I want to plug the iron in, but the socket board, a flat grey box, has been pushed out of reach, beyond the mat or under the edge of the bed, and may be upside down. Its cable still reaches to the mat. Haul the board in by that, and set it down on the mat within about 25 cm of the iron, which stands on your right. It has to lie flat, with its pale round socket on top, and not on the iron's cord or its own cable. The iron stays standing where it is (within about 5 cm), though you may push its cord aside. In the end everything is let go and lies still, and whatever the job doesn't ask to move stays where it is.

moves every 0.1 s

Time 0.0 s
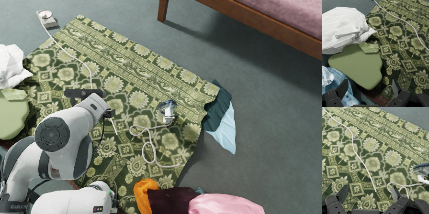C567 R460667311499587550600498504089e453621158 L319667305500587550600499503089e342624154

R495506510500498500500
R491513520500496500500
R487519528499496500500
R488518529499496500500
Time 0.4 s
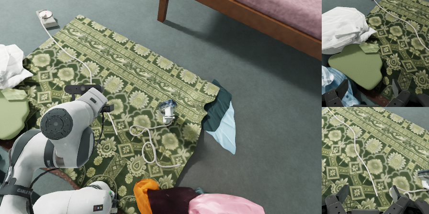C567 R456673319497587549600498509089e455613167 L319667305500587550600499503089e342624154

R488516527500495500494
R487516527500495501494
R488518527500495501494
R488517528500495500500
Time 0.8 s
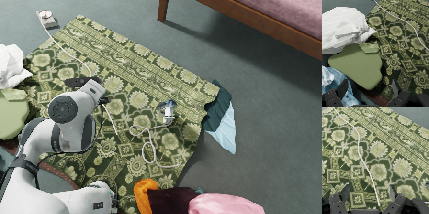C567 R451680330494587548599498516082e458603181 L319667305500587550600499503089e342624154

R488517528500495500500
R487517528500495501500
R487516528499496501495
R488517528499496500495
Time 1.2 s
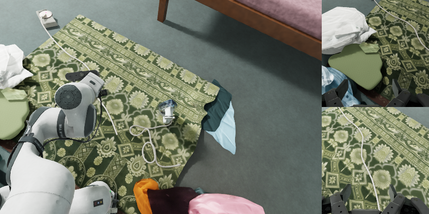C567 R446687341490588547597498523078e459596197 L319667305500587550600499503089e342624154

R487517528500495500495
R488517528500495501500
R488517527500495501500
R488517528500495500500
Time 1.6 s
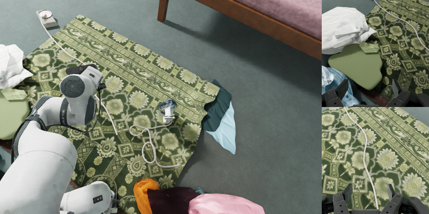C567 R440694352487588546595499530075e457593214 L319667305500587550600499503089e342624154

R487518528500495500500
R488518528499496500495
R488516528499496500493
R488516528500495500495
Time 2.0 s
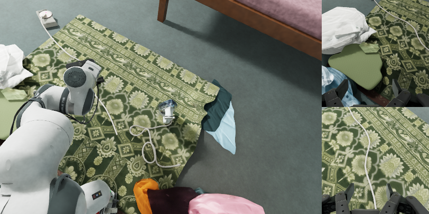C567 R435702363484588544593498536069e452593230 L319667305500587550600499503089e342624154

R488518528500495501500
R488518528500495501500
R487517529500495500500
R487517528500495500500
